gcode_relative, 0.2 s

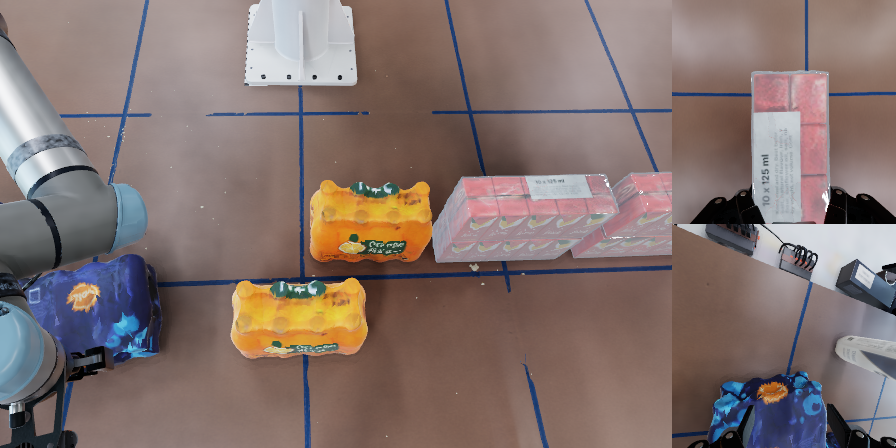R 770 -355 149, -5 -31 -95, 21 -93 29, 87. L 546 651 176, 0 0 -100, 100 -1 0, 72. Camera 852 -4 791, -42 7 -90, 6 100 5

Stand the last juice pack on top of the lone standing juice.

T1 G91 G1 X0.0 Y0.0 Z0.0 A0.0 B0.0 C0.0 S87.4
T2 G91 G1 X0.0 Y0.4 Z4.5 A-0.1 B-0.1 C0.0 S87.4
